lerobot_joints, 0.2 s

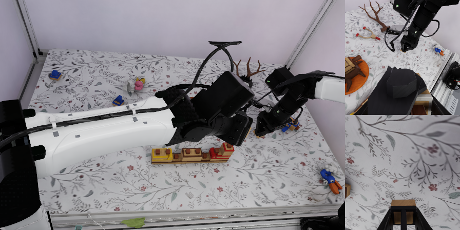R joints 25 106 76 -56 -7 1, 317 -247 70, 2 13 -99, 37 -92 -12, 30. L joints -66 97 85 -26 -6 -24, 211 -48 258, 42 -68 -60, -71 -65 25, 63. Camera -122 206 699, 62 -18 -77, -10 -98 15
{"right_j1.pos": 25.0, "right_j2.pos": 106.4, "right_j3.pos": 75.9, "right_j4.pos": -56.3, "right_j5.pos": -6.6, "right_j6.pos": 0.6, "right_grip.pos": 32, "left_j1.pos": -66.3, "left_j2.pos": 97.2, "left_j3.pos": 84.7, "left_j4.pos": -25.6, "left_j5.pos": -6.1, "left_j6.pos": -23.6, "left_grip.pos": 67}

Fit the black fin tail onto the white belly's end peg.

{"right_j1.pos": 26.6, "right_j2.pos": 104.2, "right_j3.pos": 78.4, "right_j4.pos": -58.3, "right_j5.pos": -15.1, "right_j6.pos": 9.1, "right_grip.pos": 19, "left_j1.pos": -67.6, "left_j2.pos": 98.5, "left_j3.pos": 87.1, "left_j4.pos": -30.5, "left_j5.pos": -12.0, "left_j6.pos": -16.1, "left_grip.pos": 53}
